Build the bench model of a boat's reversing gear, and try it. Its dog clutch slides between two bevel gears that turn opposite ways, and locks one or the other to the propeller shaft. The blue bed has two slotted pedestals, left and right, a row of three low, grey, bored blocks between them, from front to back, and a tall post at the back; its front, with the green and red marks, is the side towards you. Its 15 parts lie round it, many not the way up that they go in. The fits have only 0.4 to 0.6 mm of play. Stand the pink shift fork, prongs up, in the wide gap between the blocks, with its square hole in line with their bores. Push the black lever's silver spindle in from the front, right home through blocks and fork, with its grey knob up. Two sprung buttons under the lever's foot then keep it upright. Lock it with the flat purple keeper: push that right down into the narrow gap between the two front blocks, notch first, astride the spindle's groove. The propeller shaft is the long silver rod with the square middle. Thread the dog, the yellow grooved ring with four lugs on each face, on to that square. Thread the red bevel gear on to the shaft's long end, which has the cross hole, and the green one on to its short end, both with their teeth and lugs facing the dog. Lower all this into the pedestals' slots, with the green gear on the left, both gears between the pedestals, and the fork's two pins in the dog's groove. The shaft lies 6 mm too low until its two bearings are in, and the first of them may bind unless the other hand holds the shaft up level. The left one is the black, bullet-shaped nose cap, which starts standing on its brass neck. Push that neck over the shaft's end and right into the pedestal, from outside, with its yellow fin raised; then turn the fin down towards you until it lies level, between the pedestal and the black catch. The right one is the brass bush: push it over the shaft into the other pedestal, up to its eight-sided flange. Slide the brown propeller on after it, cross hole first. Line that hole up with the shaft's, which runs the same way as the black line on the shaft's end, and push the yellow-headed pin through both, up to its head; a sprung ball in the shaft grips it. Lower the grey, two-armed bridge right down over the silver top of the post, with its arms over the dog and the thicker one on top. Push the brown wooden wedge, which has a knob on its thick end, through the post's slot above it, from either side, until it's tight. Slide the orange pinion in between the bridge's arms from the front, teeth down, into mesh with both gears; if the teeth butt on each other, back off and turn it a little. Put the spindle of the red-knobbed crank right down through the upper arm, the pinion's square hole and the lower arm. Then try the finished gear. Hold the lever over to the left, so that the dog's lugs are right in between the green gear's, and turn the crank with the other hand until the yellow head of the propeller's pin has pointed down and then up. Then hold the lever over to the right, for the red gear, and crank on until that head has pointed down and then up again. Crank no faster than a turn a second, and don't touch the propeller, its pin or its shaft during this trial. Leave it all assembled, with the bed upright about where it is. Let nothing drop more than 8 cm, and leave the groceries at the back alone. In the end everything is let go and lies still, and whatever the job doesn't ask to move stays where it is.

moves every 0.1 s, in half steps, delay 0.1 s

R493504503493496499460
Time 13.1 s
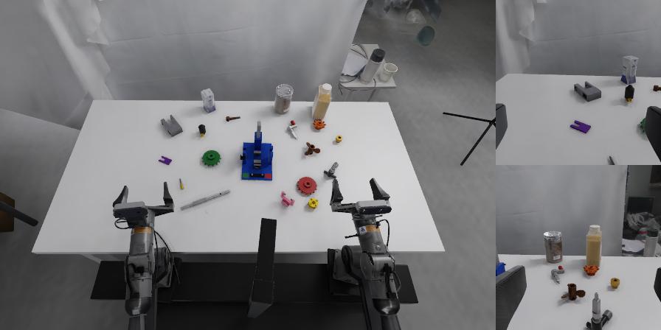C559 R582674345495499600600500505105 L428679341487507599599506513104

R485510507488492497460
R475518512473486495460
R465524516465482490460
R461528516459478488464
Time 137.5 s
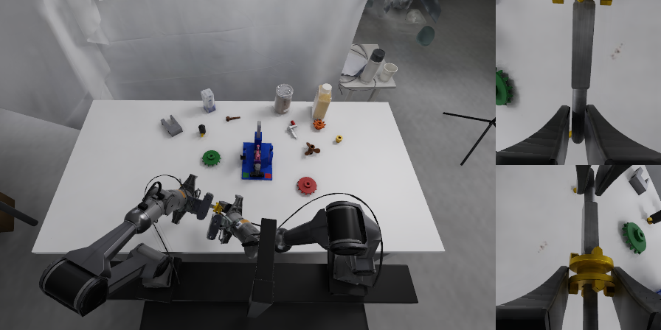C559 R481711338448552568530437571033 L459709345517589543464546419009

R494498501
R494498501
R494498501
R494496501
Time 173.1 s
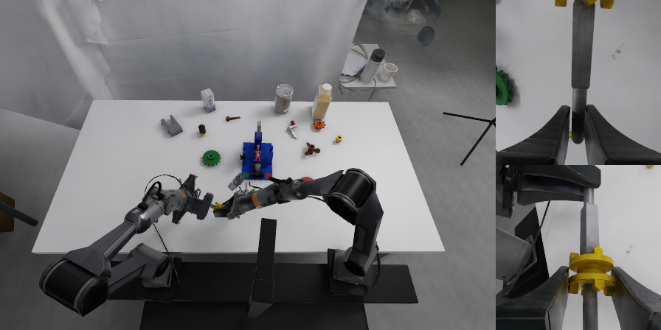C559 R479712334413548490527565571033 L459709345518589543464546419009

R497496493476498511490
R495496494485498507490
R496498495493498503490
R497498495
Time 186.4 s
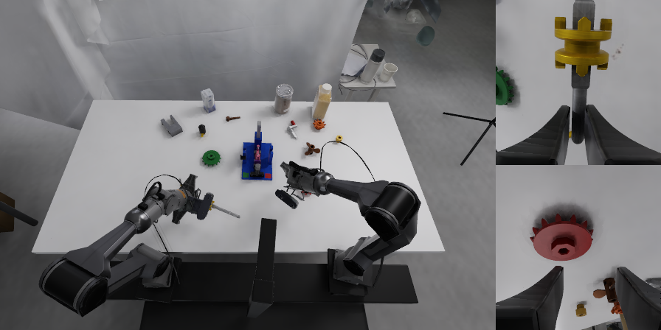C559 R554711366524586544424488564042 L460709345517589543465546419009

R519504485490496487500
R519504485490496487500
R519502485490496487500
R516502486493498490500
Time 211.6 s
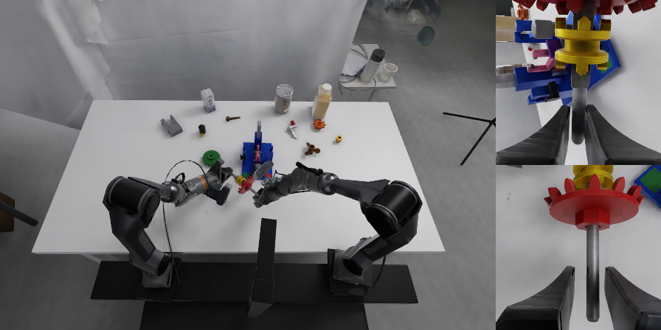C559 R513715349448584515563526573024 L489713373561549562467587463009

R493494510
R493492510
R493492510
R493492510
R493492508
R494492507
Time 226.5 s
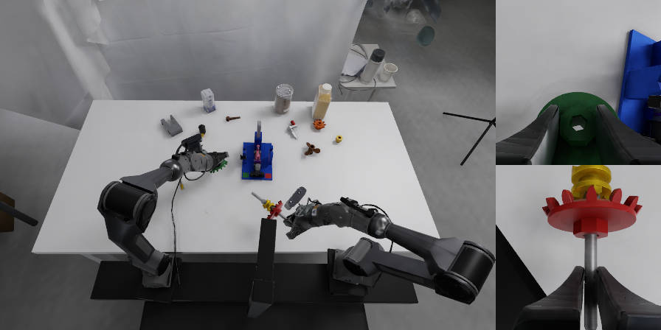C559 R537710325450585520563519575010 L476713382531581550589457515026

L556490435461492467490
L556488435461492467490
L557488436460494466490
L557486436460494466490
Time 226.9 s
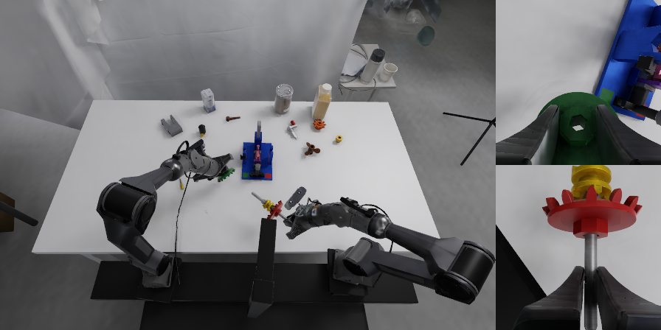C559 R537710325450585520563519575010 L483713373542584534580448531026

L556484441460494466490
L554484444460494466490
L551484448462492465490
L548486451463494467490
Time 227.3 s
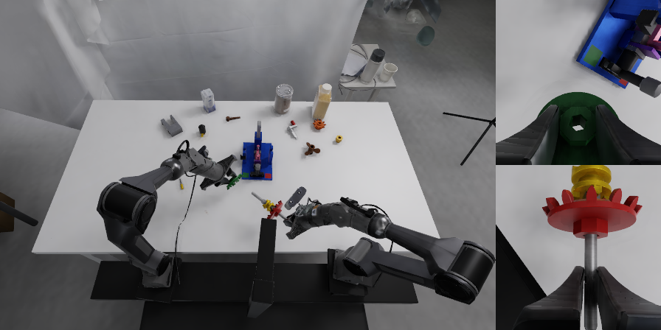C559 R537710325450585520563519575010 L492711364557580518567442547026

L536488464470496474490
L530492469477498480490
L526492470482498484490
L525492473484500485490
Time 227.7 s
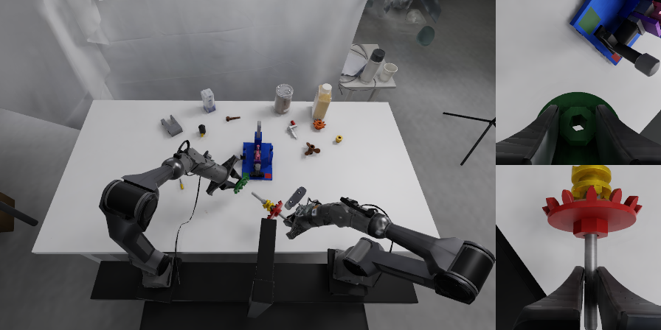C559 R537710325450585520563519575010 L497710361565576511559442556026

L524494471485500487490
L522496470485500487490
L521496468487502491490
L521496468490504492490
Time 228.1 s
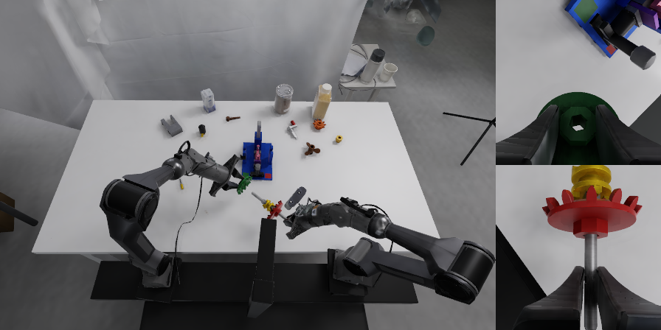C559 R537710325450585520563519575010 L499709360568572510554441560026

L519498469490504493490
L514498474491502495490
L511498477491502495490
L509498481494502496490
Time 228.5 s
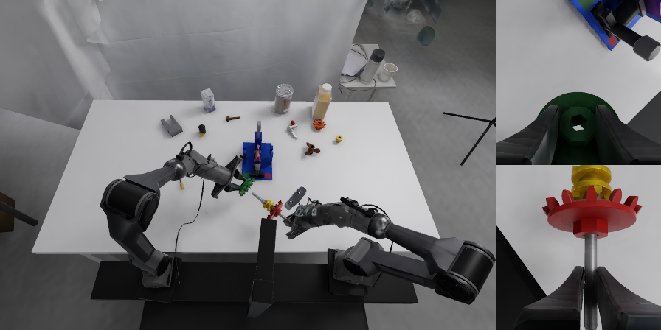C559 R537710325450585520563519575010 L501709358569572508554441561026

L507498481494502496490
L507498481494502496490
L507498481494502496490
L506496484496502495490
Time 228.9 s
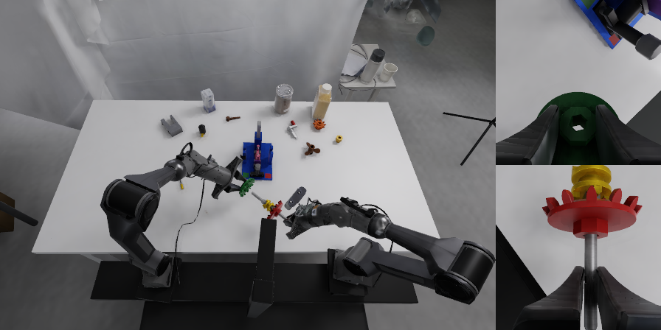C559 R537710325450585520563519575010 L501709357570571507553442562026

L504496489
L502496495
L501496497
hold
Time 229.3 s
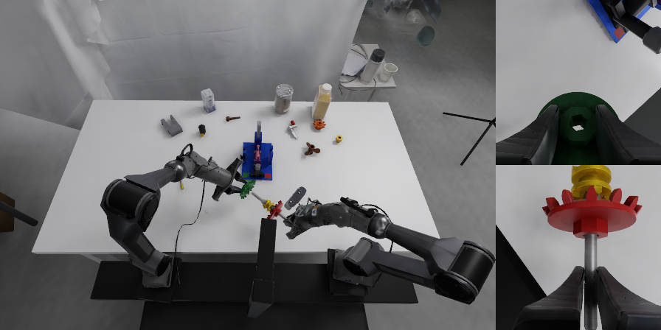C559 R537710325450585520563519575010 L502709356571571505552443563026

hold
hold
hold
hold
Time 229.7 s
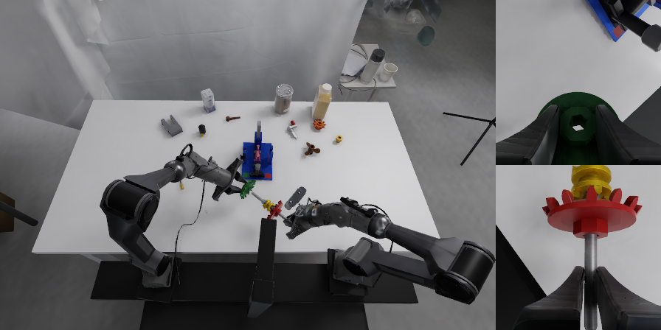C559 R537710325450585520563519575010 L502709356571570506553442562026

hold
L501498497501502502490
L504498494503504503490
L507500492502504504490
L509502491503504505490
L507504492500500504490
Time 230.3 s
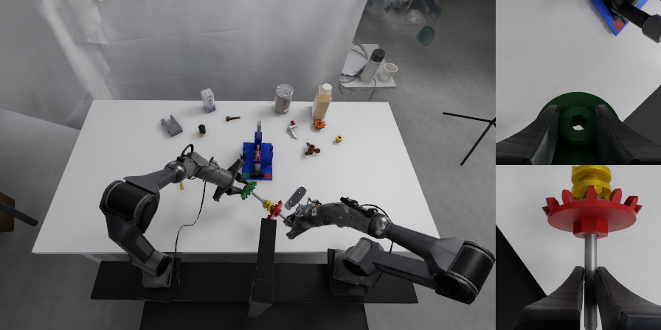C559 R537710325450585520563519575010 L503708354571571504555442560026

L505502497
L503502505
L500504509501494502490
L498504510
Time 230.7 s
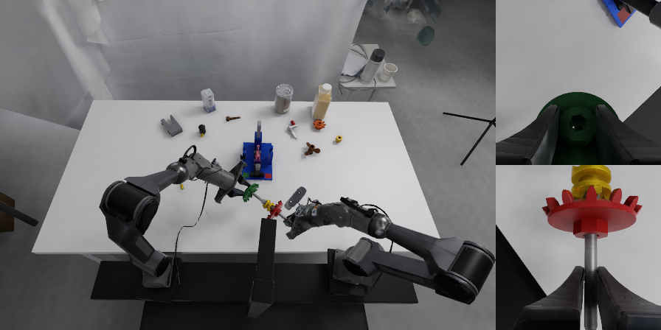C559 R537710325450585520563519575010 L504708352570571503555443561026

L498504510
L497504508
L497504508
L499504507
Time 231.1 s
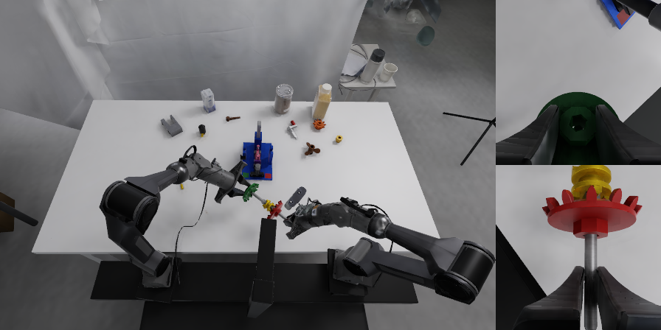C559 R537710325450585520563519575010 L504708353570571504555443561026

L500502504
hold
hold
hold
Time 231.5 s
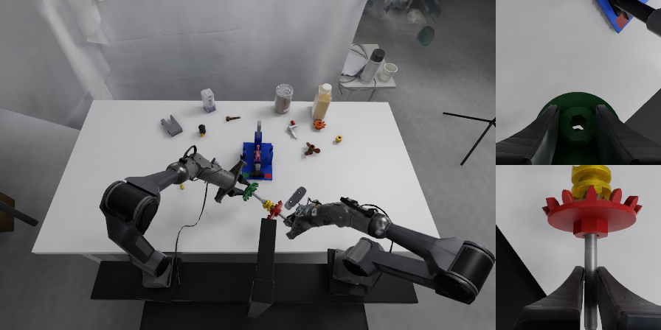C559 R537710325450585520563519575010 L504709353570571505554442561026

L502502499
L504504498
L506502495
L509500491
L507500492
L509498491
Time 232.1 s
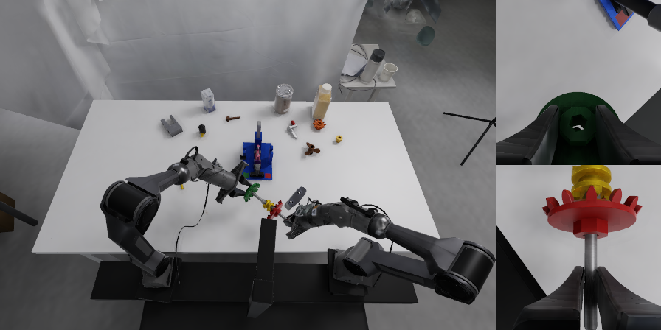C559 R537710325450585520563519575010 L505709353570571505555442561026

L511498491
L511498491
L511496491
L511496491
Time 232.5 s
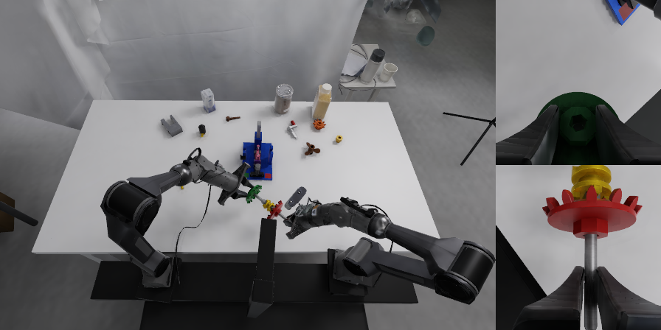C559 R537710325451585520564519575010 L507709351570572504555443561026

L509496491
L511496491
L511496491
L511496491
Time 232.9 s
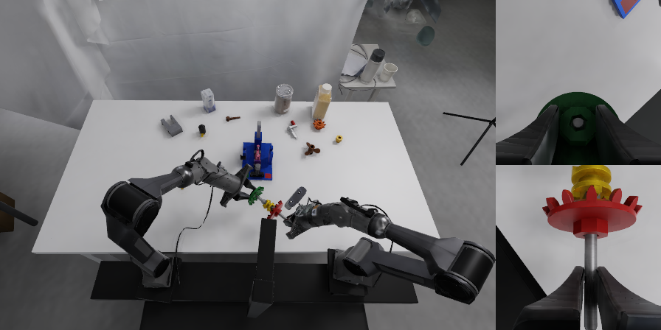C559 R537710325451585520564520575010 L509709349570572504555443561026

L511496491
L511496491
L509496491
L511496491
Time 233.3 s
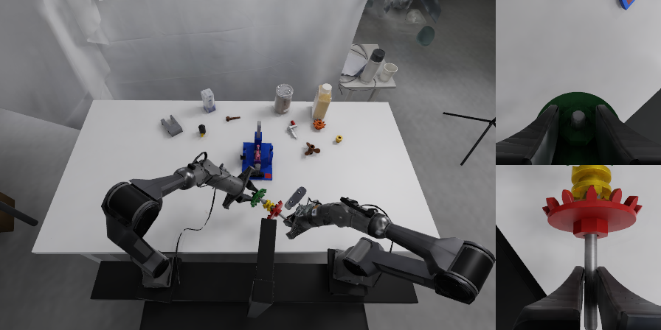C559 R537710325451585520563519575010 L511709348570572504555443561026

L511496491
L509496491
L509496491
L508494490501500497490
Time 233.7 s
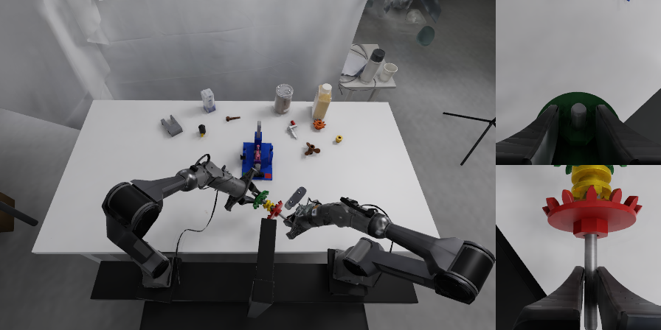C559 R537710325451585520563519575010 L513709346570572504555443561026

L508494488498502496490
L507494486497504497490
L508494483497506497490
L508492479496508495490
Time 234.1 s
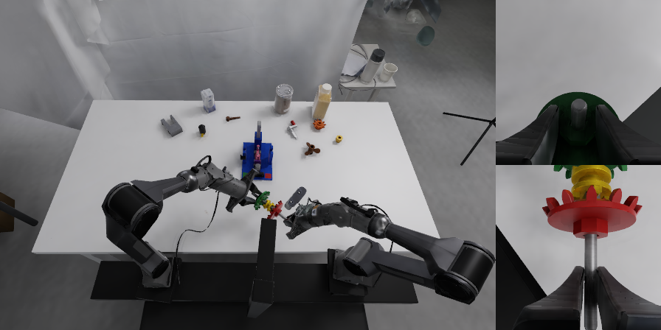C559 R537710325451585520563519575010 L514709345570571504554443562026

L510492473494508496490
L512490468493510494490
L514490467493512494490
L515488465493512494490
L516486462493514494490
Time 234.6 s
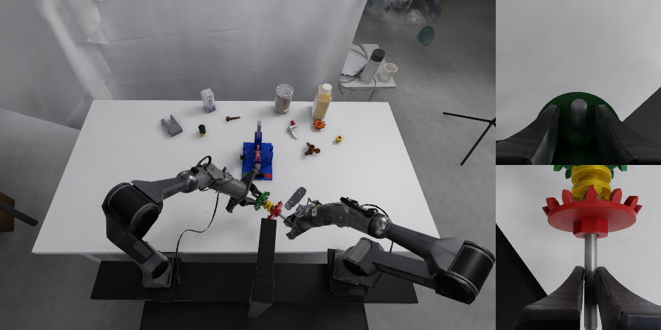C559 R537710325451585520563519575010 L514709345570571504554444563026

L516488462493514494490
L516486464493514494490
L500500500500500500490
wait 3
L503498497500502500514
L501498497500502500510
L501498497500502500507
hold
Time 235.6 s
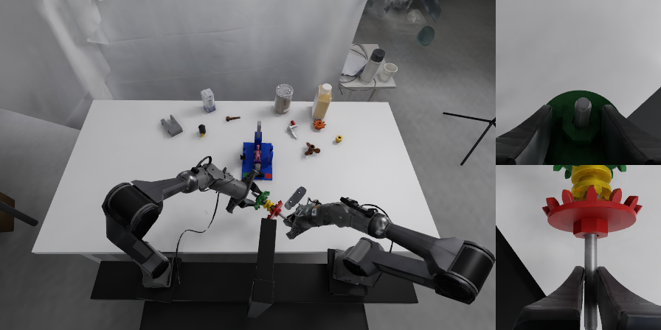C559 R537710325450584520563519575010 L514709345570571504554444563036

hold
R501502497
L489490496
L479480492497502499500
L464468494500504500500
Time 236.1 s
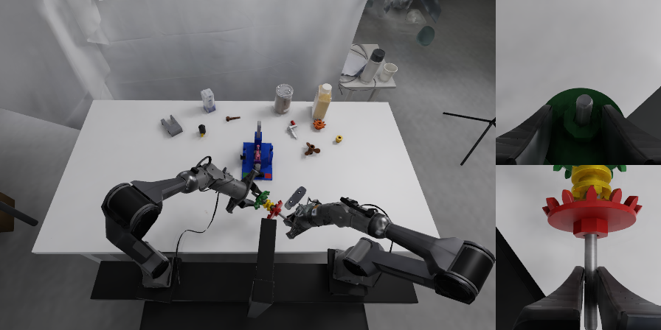C559 R536710325450584521563519575010 L514708344570571503554443562036

L452462500503504503500
R506506499502496495491 L455484508511512510500
R512512501505490491491 L462506513518520516500
R519518507513482485491 L468520521527526521500
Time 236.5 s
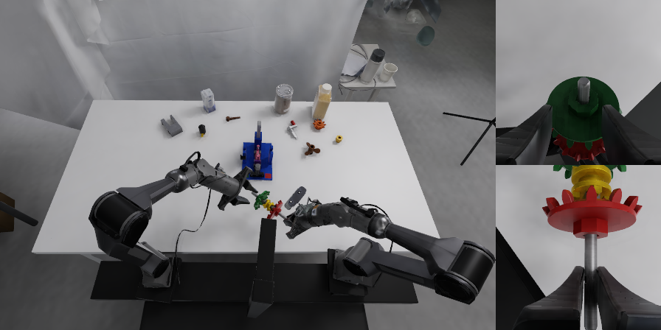C559 R537710326451585521563518576010 L507704344569573502558443558036

R523522511522472481491 L471522527532530521500
R523522522528470478491 L471528529532532523500
R521518532532468479491 L469530534531532523500
R513508542534470482491 L468530537531532523500
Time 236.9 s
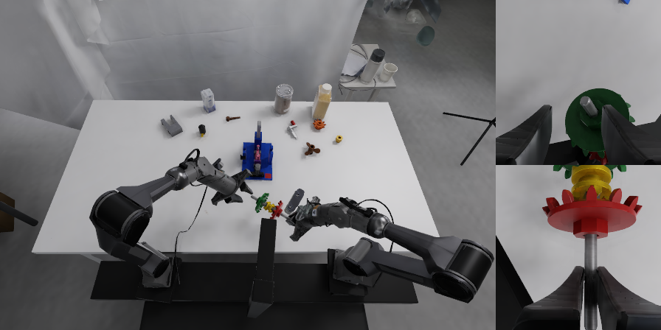C559 R540712328456586524551501586010 L502708346560580502575443535036

R507502549537472485491 L469530538531534523500
R503494558540472486491 L470528540531534523500
R499488564541474490491 L469528543531534523500
R495480571542476491491 L468526546531534523500
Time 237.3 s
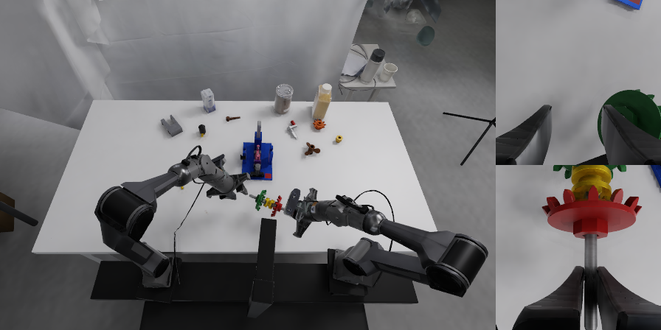C559 R541713336459585534535480592010 L497712350550587503586450511036

R490472575545478492491 L468524546531536523500
R485464582547480492491 L468522546531536523500
R484460585548480493491 L467522548529536524500
R483454587546482494491 L467520548528536522500
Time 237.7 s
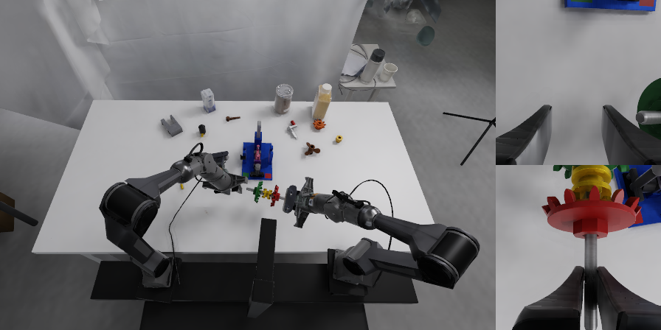C559 R540710348458578547522458588010 L492715355540592506591461485036

R482452590547484496491 L469518547526536523500
R486462566534490497491 L478514539520524515500
R486460566534492497491 L478512539518524516500
R486458570536492497491 L477512541521526517500
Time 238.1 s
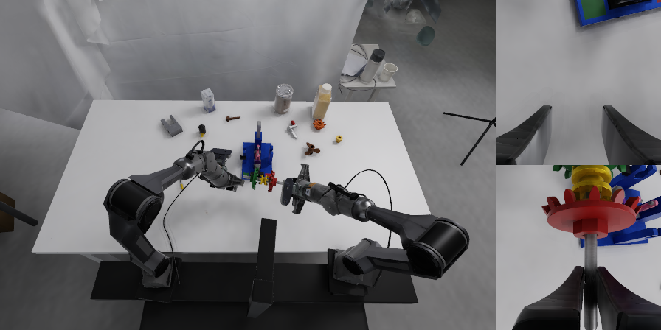C559 R537705360456569558514441580010 L488717359532594509590473467036

R489462562532494498491 L482510537517522514500
R490458569535494499491 L480510538518524516500
R489456578537496498491 L479510541518526516500
R491460570533496500491 L481508540517524514500
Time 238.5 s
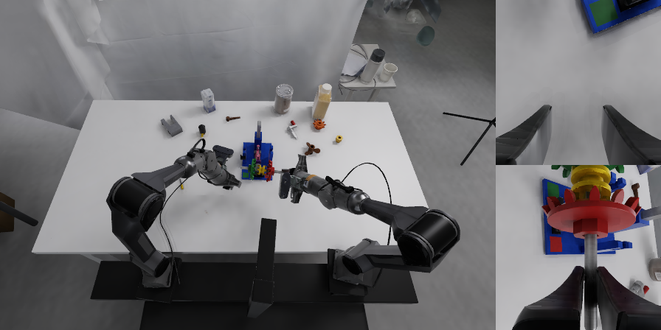C559 R536701369455561566508430570010 L485719363526596512587482454036

R490462575535494499491 L481508540518524516505
R494466582535496499491 L479508541516526517505
R492468579532494498491 L481508540516524515500
R496480577530494499491 L483506539516526515500
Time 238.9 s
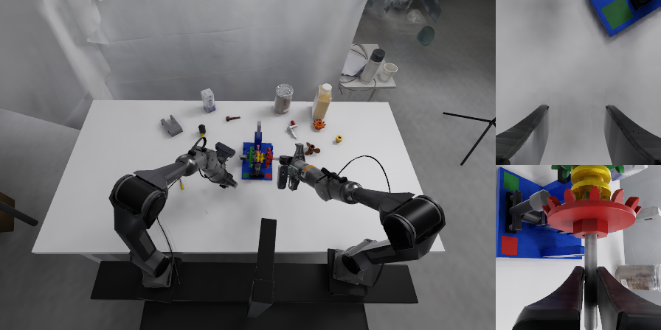C559 R535697383455549574504418557010 L481720367518597516579495439040

R498492572526494499491 L484506536516524515500
R499500564522496499491 L485504535515522513500
R498498554518496501491 L486504533511518510500
R497492537514498502491 L493504528510512507500
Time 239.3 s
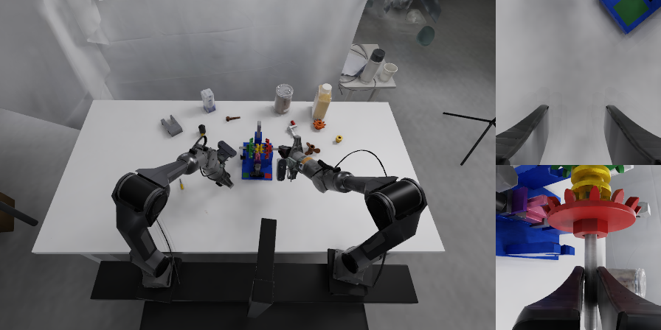C559 R535699392454544577500413549010 L479720370514597519572503431040

R497494528512498503491 L493504528510512507500
R498498521511498504491 L493504528510512507500
R499500518509498505491 L493504528510512507500
R499500516506498504491 L494502525510510507500
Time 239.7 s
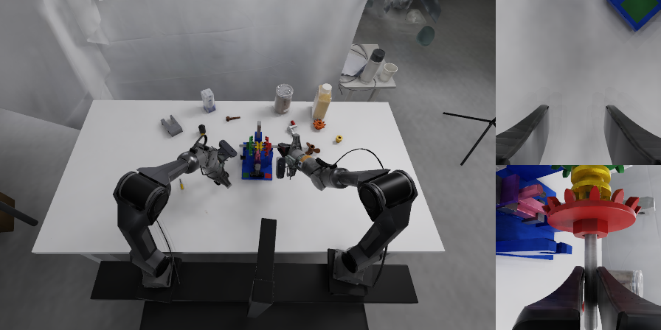C559 R535702396453541578499411546010 L477721373511597521566509425040

R499498516506500504491 L494502525509510505500
R499498516506500504491 L494502525507510506500
R500496513507500506491 L496502524507510506500
R500492513507500506491 L497502521506508504500
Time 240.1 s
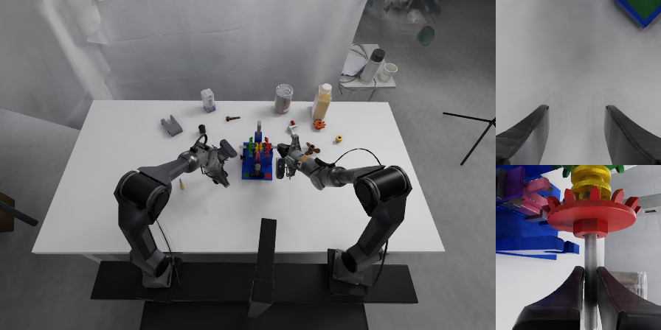C559 R535705397453541578498411546010 L476721375509597523562513422040

R501488511507500506491 L497504517505506502500
R499486507506500504491 L499504516
R498484505506500504491 L500504515
R498482505506500504491 L500502515
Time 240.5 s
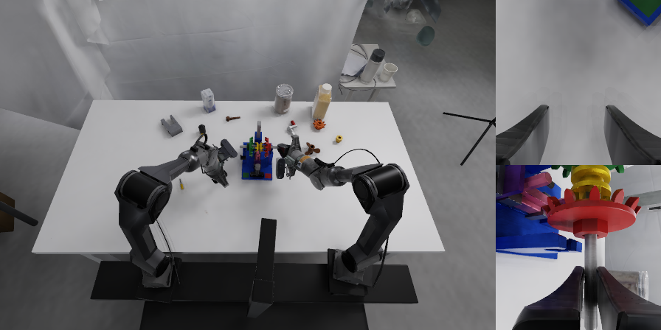C559 R535706398453541578498411545010 L476721375508597523560514421040

R498484505504500505491 L500502515
R498484505505500506491 L500502515
R498484505504500505491 L501502511
R497488503 L501500506
